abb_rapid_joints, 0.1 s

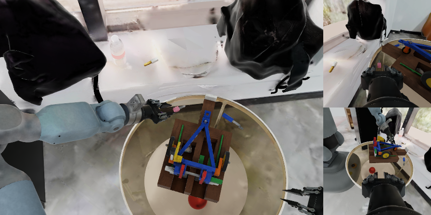R joints -130 -12 82 92 48 11 -63, 414 -273 213, 5 71 -70, 100 1 9, 25. L joints -28 -36 94 -90 -86 0 1, 599 171 88, 59 -50 -63, -64 -77 0, 32. Camera 129 17 1232, 37 15 -92, 39 -92 0
T_ROB_R: MoveAbsJ [-129.8,-12.3,82.4,91.9,48.0,10.6,-62.6], vmax, fine, tool0;
T_ROB_R: g_MoveTo 25.5;
T_ROB_L: MoveAbsJ [-27.9,-36.1,94.1,-89.8,-85.7,0.4,0.8], vmax, fine, tool0;
T_ROB_L: g_MoveTo 32.4;

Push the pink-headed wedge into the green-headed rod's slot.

T_ROB_R: g_MoveTo 26.2;
T_ROB_L: MoveAbsJ [-27.2,-37.0,94.0,-88.9,-85.9,-0.1,0.6], vmax, fine, tool0;
T_ROB_L: g_MoveTo 32.3;
